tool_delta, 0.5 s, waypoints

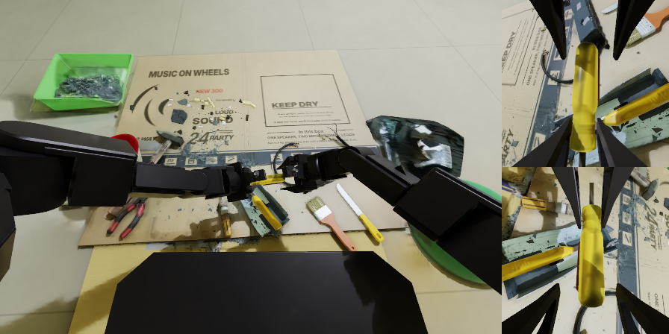R 93 605 311, -70 70 13, -16 -34 93, 59. L 5 606 301, 61 70 37, 17 35 -92, 26. Base. Camera 757, 0 86 50, 100 1 0

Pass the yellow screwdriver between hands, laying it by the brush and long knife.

R500499510500500500501 L500500500500499500489 B500500500
